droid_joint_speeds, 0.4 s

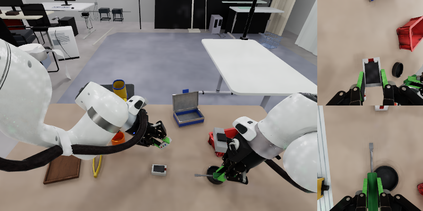R joints 58 -40 -39 -170 -9 149 -51, 298 -203 65, 4 37 -93, 99 -10 0, 19. L joints -80 5 42 -134 -78 147 29, 427 -10 72, 7 -69 -72, -1 -72 69, 34. Camera -19 15 599, 79 -1 -61, -1 -100 1

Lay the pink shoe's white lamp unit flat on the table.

[0.36, 0.32, -0.28, 0.34, 0.29, -0.17, -0.10, 1.00, 0.05, 0.05, 0.01, 0.07, 0.40, -0.11, 1.50, 1.00]
